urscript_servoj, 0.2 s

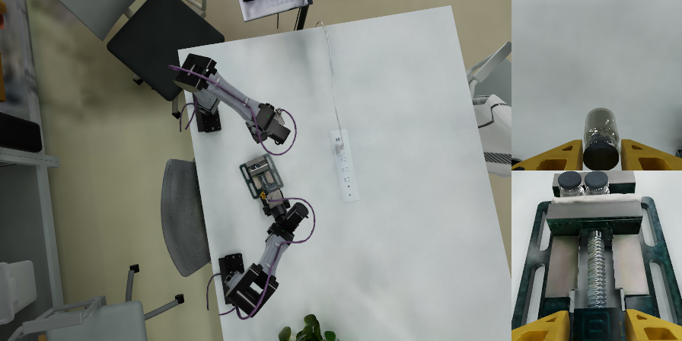R joints 42 100 43 1 -47 -48, 182 -28 47, -21 79 -58, 97 24 -2, 29. L joints -39 85 56 -65 0 -56, 175 210 78, -6 4 -100, 30 -95 -6, 18. Camera 127 -18 1262, 1 7 -100, 99 -17 0
servoj([0.7245, 1.7532, 0.7426, 0.0097, -0.8176, -0.8332]) # right
rq_move(176) # right
servoj([-0.6731, 1.4903, 0.9759, -1.1305, 0.0021, -0.9775]) # left
rq_move(206) # left

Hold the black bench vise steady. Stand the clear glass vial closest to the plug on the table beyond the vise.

rq_move(204) # right
servoj([-0.6399, 1.4725, 0.8292, -0.9442, -0.0024, -0.8925]) # left
rq_move(246) # left
